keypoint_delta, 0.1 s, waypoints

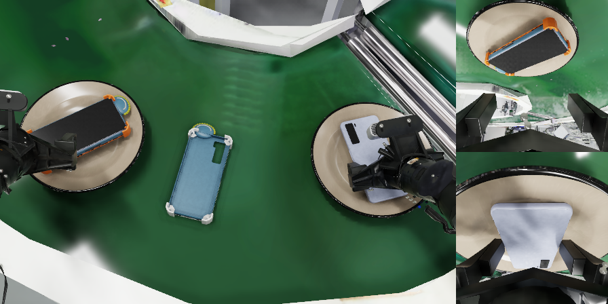R 290 813 346, -12 86 49, -97 1 -25, 75. L -266 681 324, 7 74 67, -99 0 10, 83. Camera 871, 3 91 41, 100 -3 0

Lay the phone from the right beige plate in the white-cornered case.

R496472498492501497513501505 L505497505502516485511500493
